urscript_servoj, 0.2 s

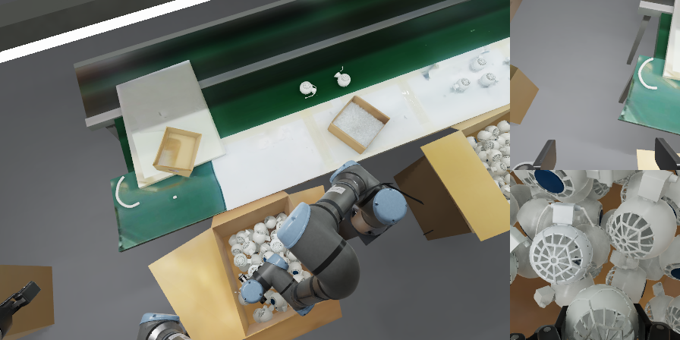R joints 10 -138 -116 -16 90 -180, 37 63 -74, 0 -1 -100, -98 -17 0, 60. L joints -44 -53 -110 -86 70 41, 372 537 544, 49 0 -87, 2 -100 1, 87. Camera 81 22 1379, 26 -18 -95, -57 -82 0
servoj([0.1754, -2.4134, -2.0205, -0.2799, 1.5708, -3.1428]) # right
rq_move(79) # right
servoj([-0.7613, -0.9187, -1.9279, -1.4951, 1.2164, 0.7085]) # left
rq_move(1) # left

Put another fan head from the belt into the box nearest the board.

servoj([0.1804, -2.5082, -1.9886, -0.2185, 1.5708, -3.1382]) # right
rq_move(197) # right
